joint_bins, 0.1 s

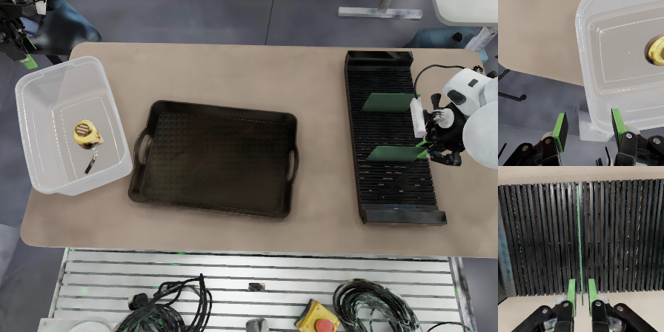R joints 46 -14 -45 -142 -2 135 -86, 467 -373 88, 3 14 -99, 100 1 3, 14. L joints 12 29 2 -77 -2 98 82, 652 556 152, -13 -6 -99, -91 -40 14, 56. Camera 150 18 759, 37 1 -93, 3 -100 0

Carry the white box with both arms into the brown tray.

128 127 129 128 127 127 129 130 128 128 128 128 128 128 128 173
